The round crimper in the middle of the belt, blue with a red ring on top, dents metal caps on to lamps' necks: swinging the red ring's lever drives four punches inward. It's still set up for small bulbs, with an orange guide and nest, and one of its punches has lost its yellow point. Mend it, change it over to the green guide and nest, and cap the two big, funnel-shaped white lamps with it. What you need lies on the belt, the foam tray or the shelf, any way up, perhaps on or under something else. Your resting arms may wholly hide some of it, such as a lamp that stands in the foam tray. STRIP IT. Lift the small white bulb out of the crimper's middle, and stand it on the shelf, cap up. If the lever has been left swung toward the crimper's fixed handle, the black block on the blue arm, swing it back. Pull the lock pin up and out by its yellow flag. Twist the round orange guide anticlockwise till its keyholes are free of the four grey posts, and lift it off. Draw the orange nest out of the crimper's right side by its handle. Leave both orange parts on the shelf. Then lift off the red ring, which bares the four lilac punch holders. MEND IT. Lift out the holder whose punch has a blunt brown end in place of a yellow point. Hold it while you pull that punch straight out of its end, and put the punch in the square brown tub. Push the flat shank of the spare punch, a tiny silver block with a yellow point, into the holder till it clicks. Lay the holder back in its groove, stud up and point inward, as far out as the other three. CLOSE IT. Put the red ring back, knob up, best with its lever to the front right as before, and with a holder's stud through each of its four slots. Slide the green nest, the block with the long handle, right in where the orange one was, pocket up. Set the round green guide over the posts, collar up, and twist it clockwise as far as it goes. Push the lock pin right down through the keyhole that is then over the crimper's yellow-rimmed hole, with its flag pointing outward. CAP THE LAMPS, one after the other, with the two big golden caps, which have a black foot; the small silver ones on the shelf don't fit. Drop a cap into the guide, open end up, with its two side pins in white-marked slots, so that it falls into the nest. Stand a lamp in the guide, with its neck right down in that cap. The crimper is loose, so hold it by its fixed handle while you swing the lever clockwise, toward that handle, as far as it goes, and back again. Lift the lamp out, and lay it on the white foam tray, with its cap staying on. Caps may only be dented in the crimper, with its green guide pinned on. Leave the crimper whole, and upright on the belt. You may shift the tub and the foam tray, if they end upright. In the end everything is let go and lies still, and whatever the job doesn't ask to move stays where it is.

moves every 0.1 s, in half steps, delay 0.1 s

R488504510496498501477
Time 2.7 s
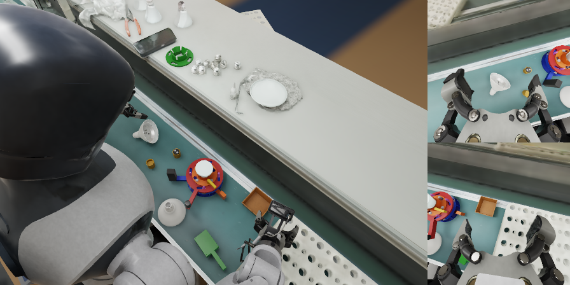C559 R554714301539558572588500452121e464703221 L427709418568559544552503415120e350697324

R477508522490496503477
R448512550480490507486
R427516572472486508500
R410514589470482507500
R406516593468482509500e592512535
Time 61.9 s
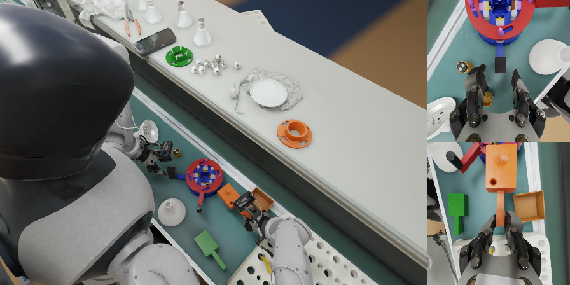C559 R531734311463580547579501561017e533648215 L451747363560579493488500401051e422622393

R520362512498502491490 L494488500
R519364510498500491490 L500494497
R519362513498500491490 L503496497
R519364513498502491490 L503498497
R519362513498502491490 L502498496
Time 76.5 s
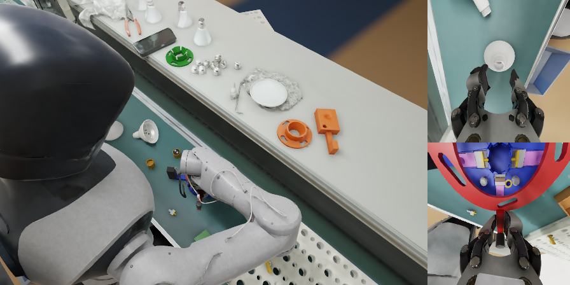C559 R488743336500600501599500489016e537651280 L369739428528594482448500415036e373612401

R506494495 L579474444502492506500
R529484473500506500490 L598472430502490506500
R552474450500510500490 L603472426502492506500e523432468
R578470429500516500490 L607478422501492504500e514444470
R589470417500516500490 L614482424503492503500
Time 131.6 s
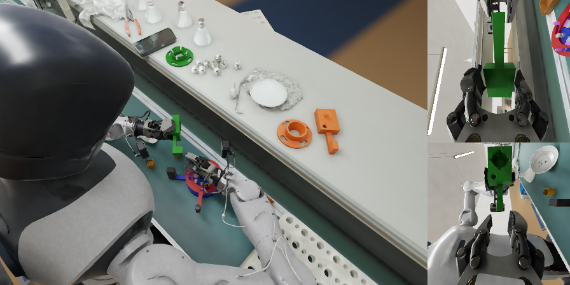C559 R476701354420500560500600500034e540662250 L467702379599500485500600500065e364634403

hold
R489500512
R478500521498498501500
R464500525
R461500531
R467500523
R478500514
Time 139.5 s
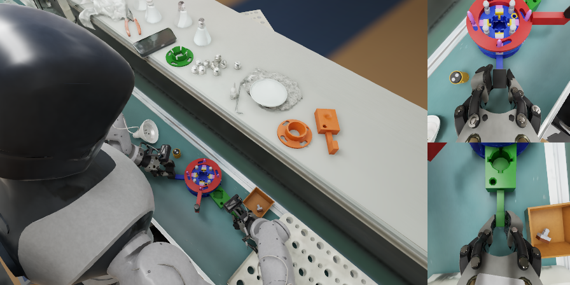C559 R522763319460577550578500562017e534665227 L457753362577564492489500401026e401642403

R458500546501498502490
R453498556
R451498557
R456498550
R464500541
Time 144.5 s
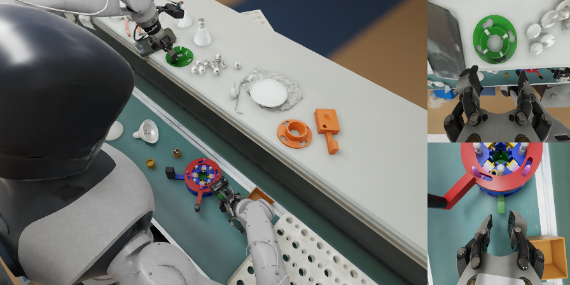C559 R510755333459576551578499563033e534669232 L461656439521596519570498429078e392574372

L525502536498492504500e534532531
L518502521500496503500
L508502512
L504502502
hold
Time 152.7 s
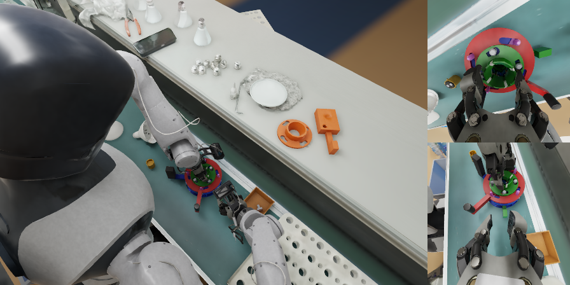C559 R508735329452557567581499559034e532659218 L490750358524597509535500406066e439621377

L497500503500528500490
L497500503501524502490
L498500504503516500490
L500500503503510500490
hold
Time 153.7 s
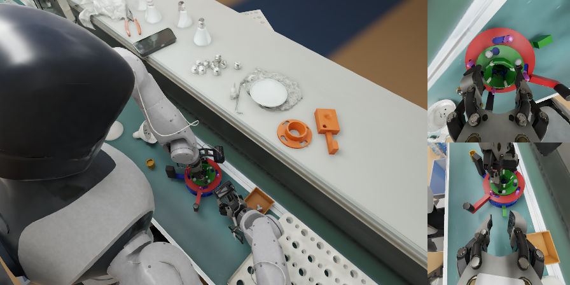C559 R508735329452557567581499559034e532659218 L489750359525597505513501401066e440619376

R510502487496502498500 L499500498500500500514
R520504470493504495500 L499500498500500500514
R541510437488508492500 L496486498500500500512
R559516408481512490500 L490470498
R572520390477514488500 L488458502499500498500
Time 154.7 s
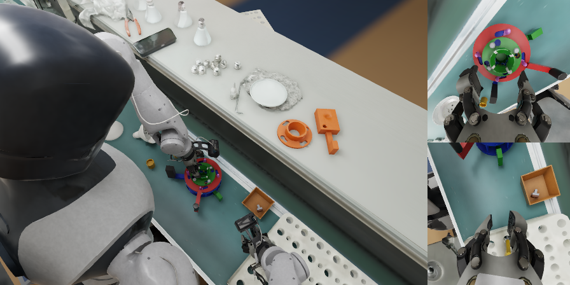C559 R532741292471579555589501545034e525640203 L485740361533595499504498400078e431610381

R570518391478514487500 L434488577491536474500
R562518400480514488500 L435488575492534472500
R549514422484510493500e497470500 L437488577492534472500
R542512435488508495500e501476504 L437488574491534474500e415518551
R525510455490506495500 L439488580492534472500e414530549
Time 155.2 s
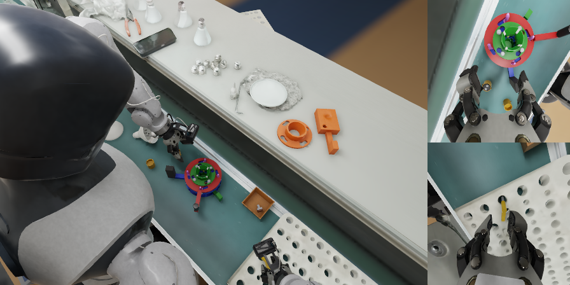C559 R548745268484589543593500536034e521632199 L471735376552581474466492406078e414608393

R514506470493504498500 L440490577490534469500
R505502488 L443492572491530474500
R505502496 L445496568493528477500
L459496553494524481500
L464500544496518485500e473544515
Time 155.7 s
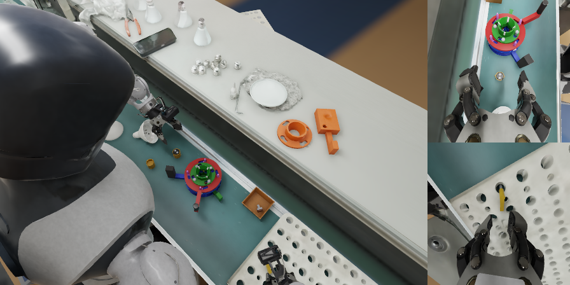C559 R551746263486591540594500534034e521630200 L458731392559563450437497422078e399617402

L476500528497512490500e479532510
L487502519498506494500
L495500507
L497502503
hold
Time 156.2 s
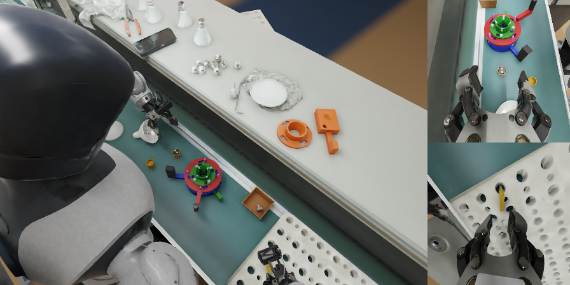C559 R551746263486591540594500534034e522631200 L453730398559558443431500428078e396623404

hold
R502512506501498504500
R503526513501498510500
R501540520499498508500
R497548524
R493538519
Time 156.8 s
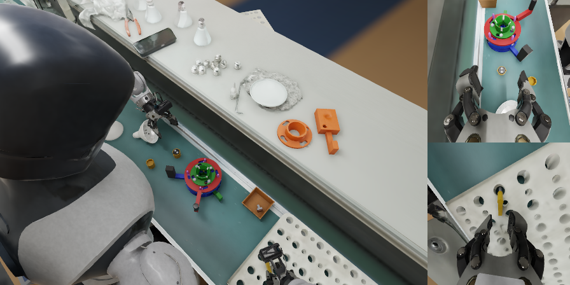C559 R551752266481590540594504535034e524637202 L453730398559558443431500428078e395624404

R492526512
R495514504498500501467
R497506500498500501467
R499502498500500500480
R500500497500500500491
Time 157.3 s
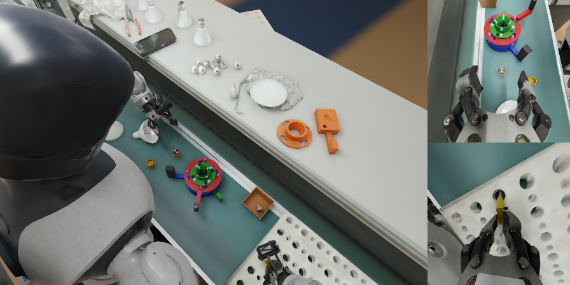C559 R550756268480590539594505535010e526641204 L453730398559558443431500428078e395624404

R500500497500500500491
R500502497500500500491
hold
hold
hold
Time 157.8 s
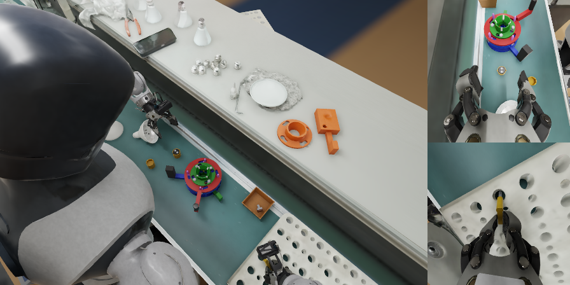C559 R550756268480590540594505535010e525640203 L453730398559558443431500428078e395624404

hold
R504486492
R507470486
R508440488
R509418495
R508436504
R500460513
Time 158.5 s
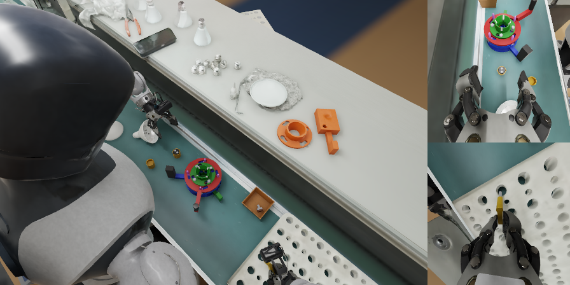C559 R551745264480590539594506535010e523634201 L453730398559558443431500428078e395624404

R478476537497498497491
R467480557493498495491
R443478590492496494491
R427478612491494492491
R414476625492490494491
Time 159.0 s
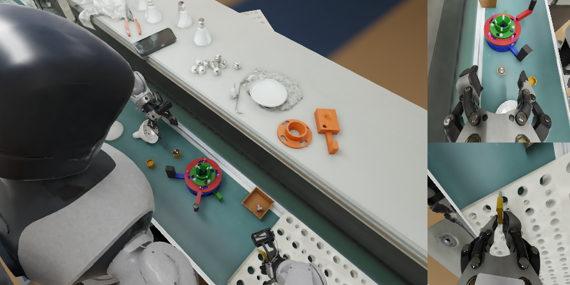C559 R544741275485594530594504534010e523634202 L453730398559558443431500428078e395624404

R416476623492490494491
R414474625493492495491
R414474628493492495491
R412474629495492494491
R411474630495490494491e515632626
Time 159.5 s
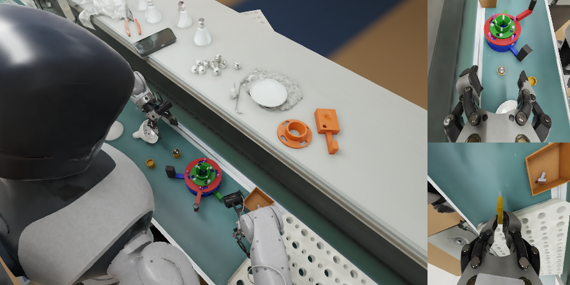C559 R525737301491598516593502537010e531655216 L453730398559558443431500428078e395624404

R410474626492490494491e506616650
R406478627492494496491
R414476622493492495491
R435472612492490491491
R448476594492492491491
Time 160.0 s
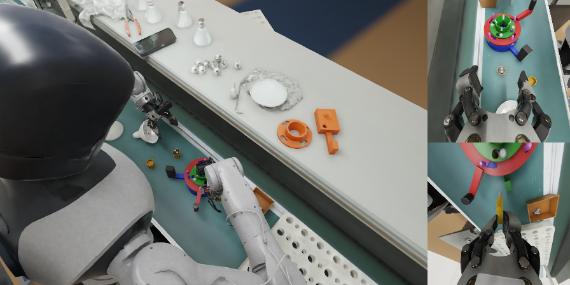C559 R504734329496600505591502540010e536669252 L453730398559558443431500428078e395624404

R455482577494492492491e494450623
R469490553496494493491
R483494538499498496491
R490500519
R495500510e506464519
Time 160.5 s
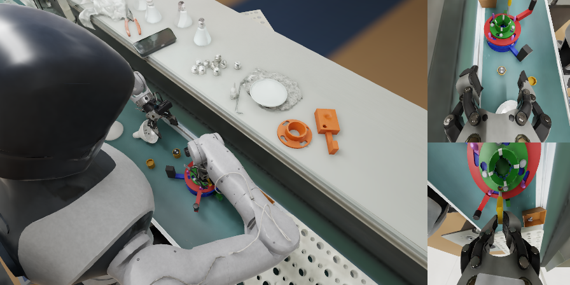C559 R496732343500600500590500543010e535661276 L453730398559558443431500428078e395624404

R497504503e509456516
R507506505
R504504505
R498498504e500490506
R498496504e501490504
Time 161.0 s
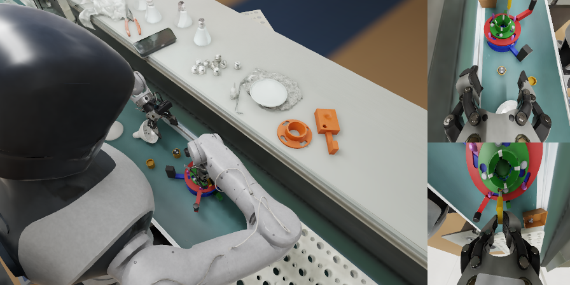C559 R495734343500600499590500543010e536657278 L453730398559558443431500428078e395624404

R500494506
R498494504
R498496504
R498496504
R497498503
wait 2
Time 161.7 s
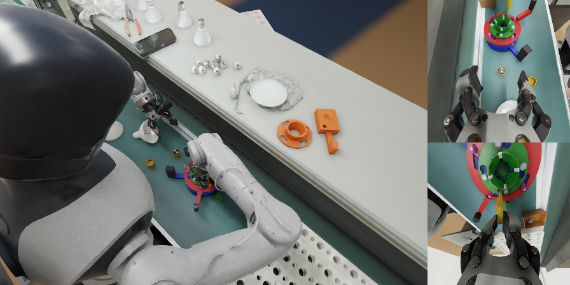C559 R495733343500600500590500543010e536655279 L453730398559558443431500428078e395624404

hold
R500502500500502500492
R500506500498506501492
R500506500
R500506500e503466513
R499508498e503460516
R511508501
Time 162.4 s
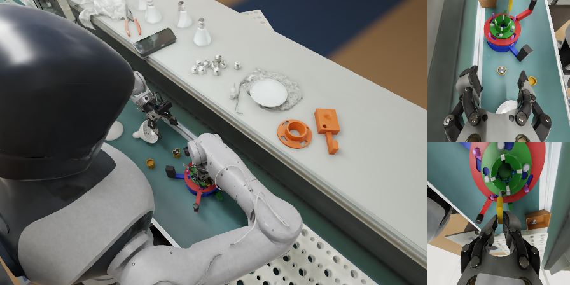C559 R494735343498600499591502541010e536653280 L453730398559558443431500428078e395624404

R506512500
R503510500
R502512499e501478510
R502514499e499474511
R507512499
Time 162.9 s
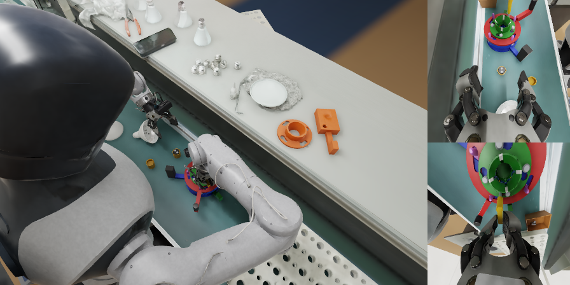C559 R494737343499600500591501541010e536650282 L453730398559558443431500428078e395624404

R504508499
R504508499
R503510500e498488507
R502512499e498486510
R506510500
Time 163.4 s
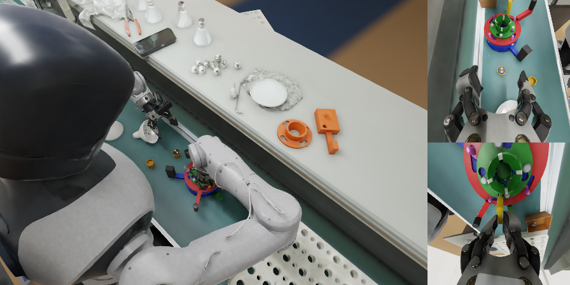C559 R494739343499600500591501541010e536647283 L453730398559558443431500428078e395624404

R504512499
R503514500
R502514499
R502514499
R502514499
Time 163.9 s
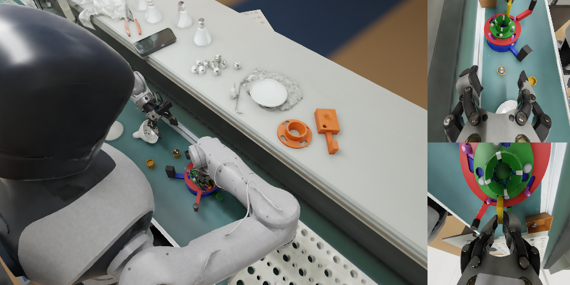C559 R495741343500600499591501541010e535647284 L453730398559558443431500428078e395624404

R502516499
R502512499e498496507
R502512499e498494507
R503510500
R503512500
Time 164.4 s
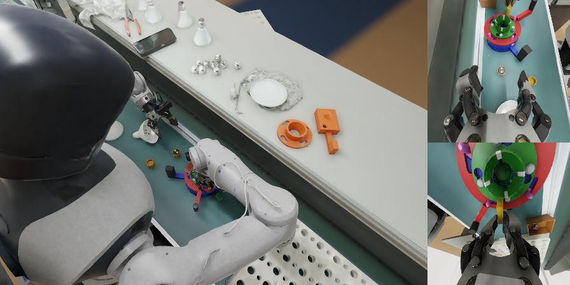C559 R495744343499600500591501541010e535647285 L453730398559558443431500428078e395624404

R502510499
R502512499
R502514499
R502514499
R502512499
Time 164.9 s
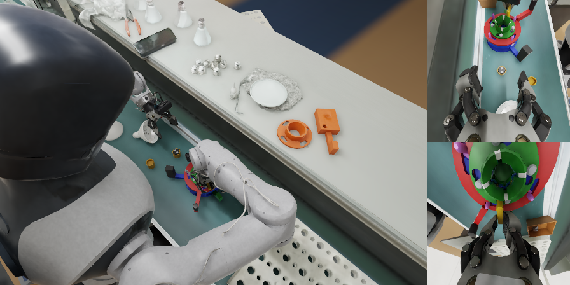C559 R495746344499600500591501541010e534648285 L453730398559558443431500428078e395624404

R502512499
R502508499
R502506499
R502504499
R502504499
R502504499
R502504499
R502504499
R502504499
R502504499500500500522 L502506499505502503475
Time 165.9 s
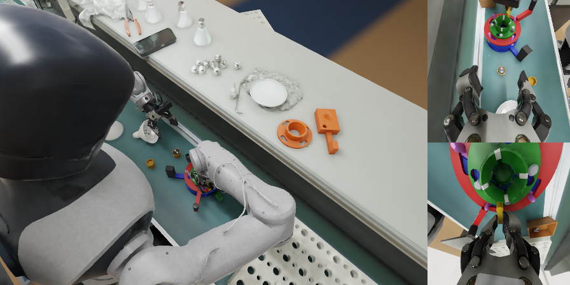C559 R495747344499600499591501541010e534649285 L453730398559558443431500428078e396623404

R502504499500500500522 L502512496509502508475
R502486499500502500516 L505522490518500519485
R502468499 L505532488526500528500
R503456500 L507534484531502531500
R506454500504498502500 L507538484533502533500
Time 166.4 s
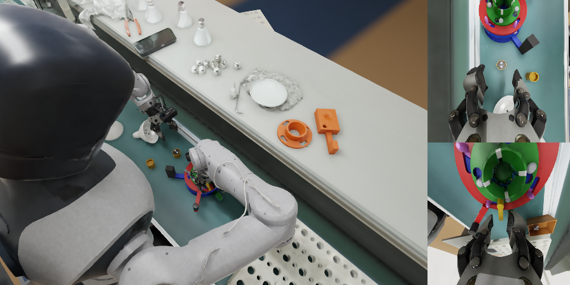C559 R495744343499600499591501541030e535647284 L453737397548575455431500428055e401618402

R507466496510498505500 L507536481531502534500
R509478492514498507500 L507538481531502534500e553484473
R516488481529494515500 L509534482527504529500e550494476
R522490473542492522500 L510530481525502526500
R532494457542494525500 L506528485521502522500
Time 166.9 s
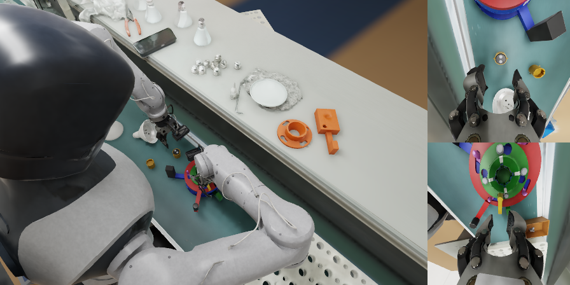C559 R496737342490598517589501546030e540645270 L454748394522595480431500428055e414613395

R531498456540494526500 L503522482515502518500
R531498456540494526500e493524346 L499516490510502512500
R529498457542494528500e479524358 L504510492505502506500
R529500460540496526500 L500506497
R533504462537498522500
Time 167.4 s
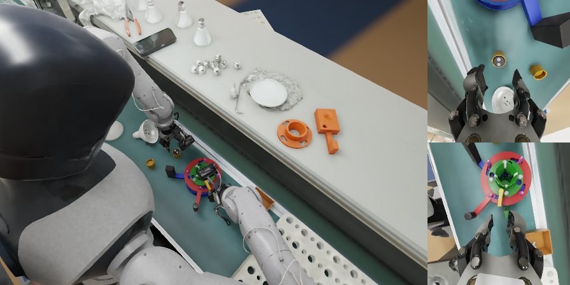C559 R501735335464577552583501556030e541648235 L455752392510599490430500428055e423614390

R528506466528498518500
R522506471521498516500
R516504481513498510500
R511506485507500505500
R505504493
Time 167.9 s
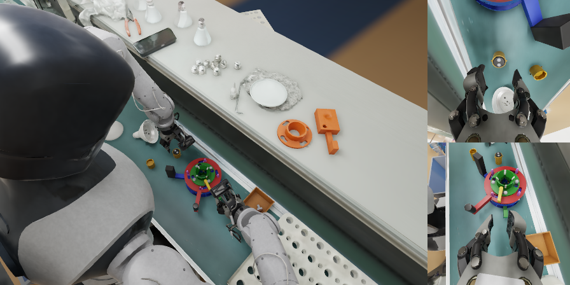C559 R506734329452558566581499559030e538649224 L455752392510599490430500428055e424614390

R503504495
hold
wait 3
L500500500500494500500
L500500500500488500500
L500502500500474500500
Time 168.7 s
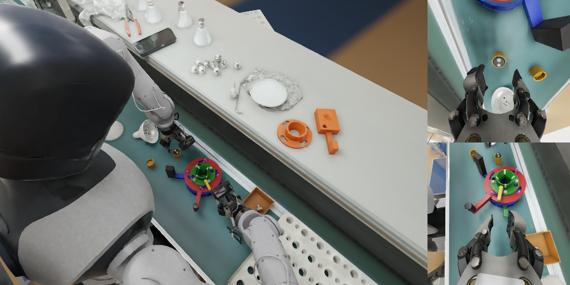C559 R506735328452557567581499559030e537650223 L455752392510599491432500426055e423614390

L499504498500462500500
L499506496500456500500
L499506496500454500500
L499506496500454500500e471512522
L499504496498454501500e470514523
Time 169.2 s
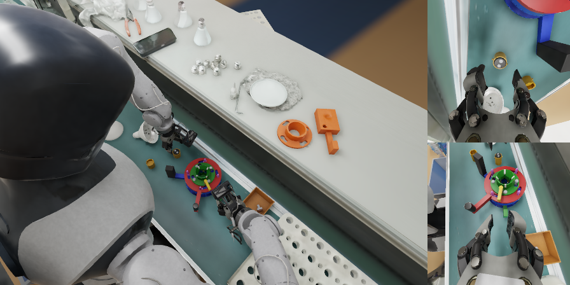C559 R506735328452557567581499559030e537650223 L455753392513599496464501407055e421615392

L502508493497456500500
L503510495499460498500
L500516494499474498500
L502520496499484498500
L506530500500492500500
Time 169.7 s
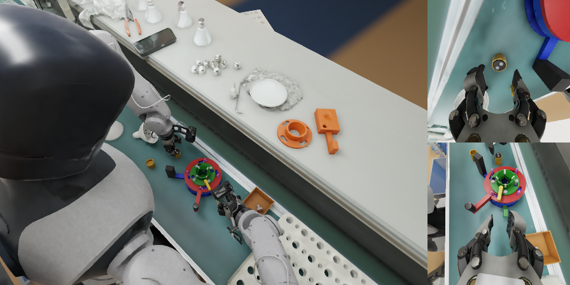C559 R506735328452557567581499559030e537650223 L456756391513599500496501400055e417620396

L507536502
L506530500
L503522500
L503510500499500498460
L501502502499500498460
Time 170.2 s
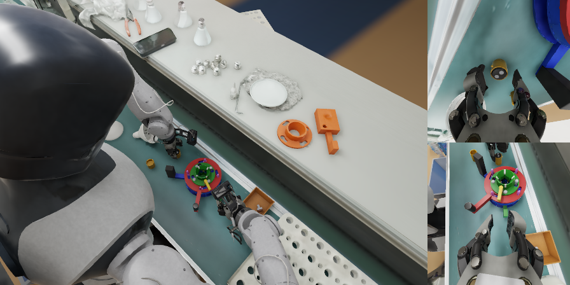C559 R506735328452557566581499559030e537650223 L456763391513599500499500400048e418626396

L503500503500498500460
L501500504502498499466
L503500503502500499465
L500500500500500500465
hold
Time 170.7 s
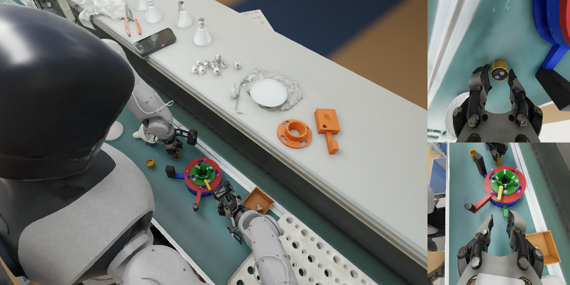C559 R506735328452557566581499559030e537650223 L457763391514599500499500400035e418626396

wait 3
R495492507507498505525 L500484503
R491484511511498509525 L500468503
R482468523520496517514 L506446498496500495490
R474450535529492525500 L508434491492500491490
R470444539534492528500 L519428479480500480490
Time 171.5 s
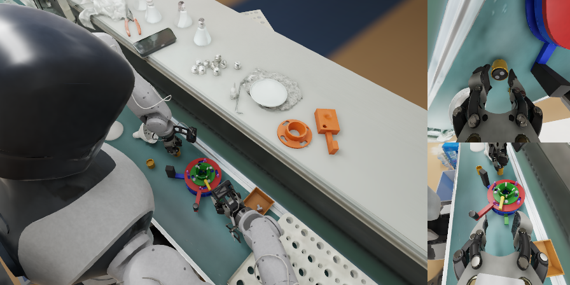C559 R503729331445544571579500561054e538651225 L457756390515599498499498400035e415621397

R468442540536492530500 L527430467470500468490
R467444538534490531500 L528432466466498463490
R467444541534490531500 L526434462465498464490
R467448538532492528500e498546544 L527436464465498464490
R467452536530492527500e494548542 L529436463465498464490e426520518
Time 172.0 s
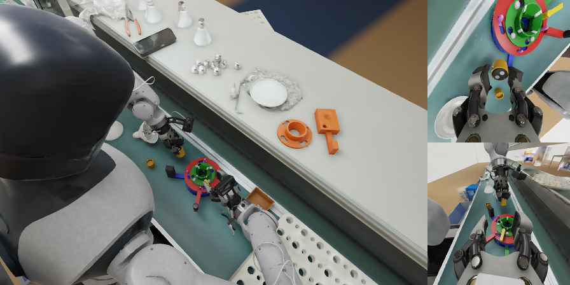C559 R495712341433502574574501567054e539658235 L464738380542586470494470405035e398615402

R475462529524494522500 L530436461465498464490e430530517
R479472525519496516500 L529436460465498464490
R487480516515498511500 L527438461465498464490
R492488512508498506500 L527438461465498464490
R498496507 L526440460465498464490
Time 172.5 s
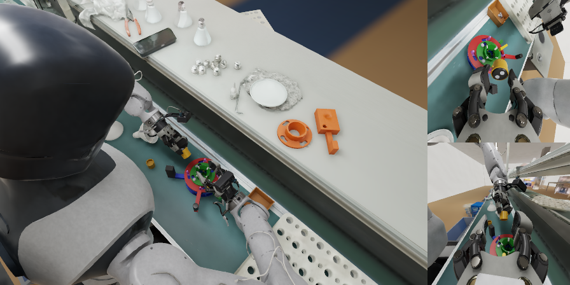C559 R490704346431478569571500571054e538666243 L471721369566553447480444419035e384622405

R501496504 L526440460465500464490
L524444464466500466490
L524448467469498469490
L518458472474498475490e528526500
L513466476479500481490e537514500
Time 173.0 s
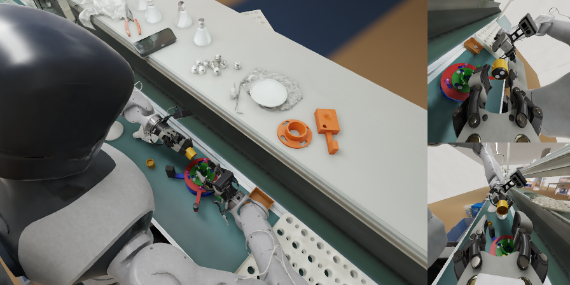C559 R490704347431477569571500571054e538666244 L478705359577512438461431438035e383633406

L507482481488502489490
L505490488492502494490
L503494495496500495490e520498499
Le517492499
hold
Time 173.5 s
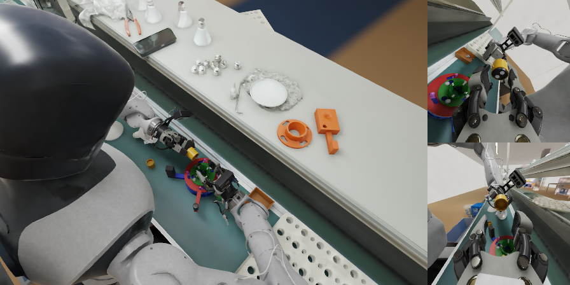C559 R490703347431477569571500571054e538666244 L480701356578500437455430445035e388635406

hold
hold
hold
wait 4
R491494511499500498500
R481490521496500498500
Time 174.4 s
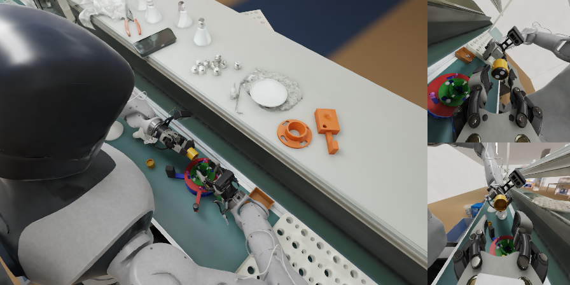C559 R490703348431477569571500571054e538666244 L480701356578500437455430445035e389634405

R468484530
R460484534499500498500
R467488526
R479490515
R491496508500498500460
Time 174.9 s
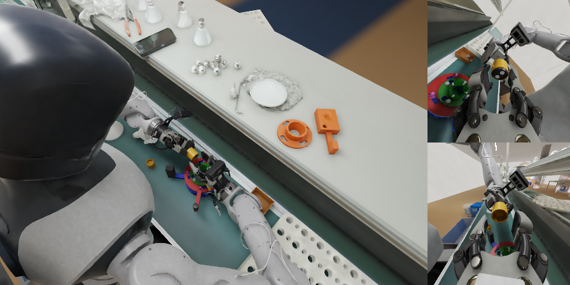C559 R483701354431479570571501570054e538666247 L480701356578500437455430445035e389634405

R494498502500498500460
R497500500500500500460
R500500500500500500465
R500500500500500500465
R500500500500500500465
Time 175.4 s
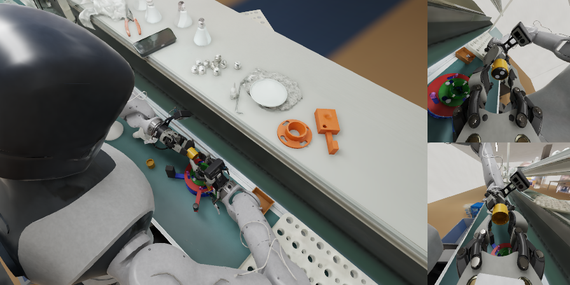C559 R482700355431479569571501571036e538666248 L480701356578500437455430444035e389634405

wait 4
L499500498498502501519
L499500498498502501519
L500500500500500500516
hold
hold
hold
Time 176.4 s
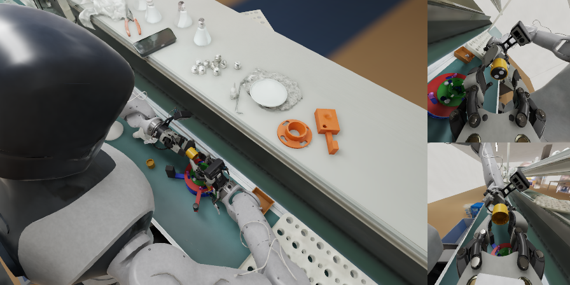C559 R482700355431479569571501571036e538666248 L480701356577500436455430445053e389634405

hold
L488500513
L472500523
R500506500495502494490 L460506539504498505500
R501512502489502491490 L455510546505498509500e482466500
R504520502479502481490 L453522553515494524479e492434496
R504530505470502473490 L452536558526492541479
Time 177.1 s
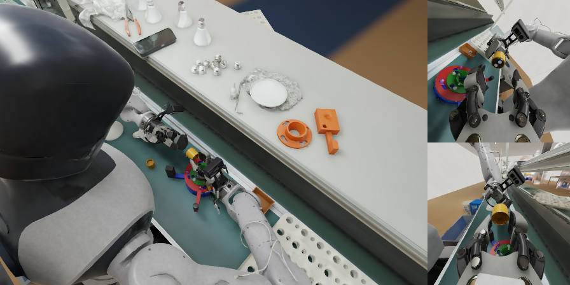C559 R483703356431488571572501570036e539664247 L471703364578506438460428443049e384629405

R505528503466502469490 L454534563527492545487
R505530503464502467490 L454536563527492545500
R505528503466502469490 L454536563527494545500e503426479
R505530503466502469490e505482503 L452536564527494545500e505434478
R504530505464500467490e504486515 L455534564527492545500
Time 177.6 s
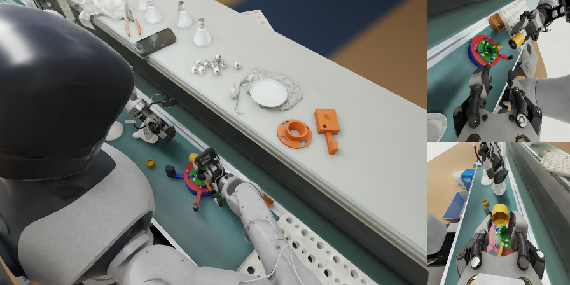C559 R484714357436533569574504567036e541656245 L459714380570552451494435424032e385609401

R504528507466502469490 L454536560527492545500
R499526508467500467490 L452536561527492545500e538454473
R498528507466500466490 L451536563526492546500e537466476
R498530507464500467490 L454534560526492546500
R496530508466498469490 L455534561527494545500
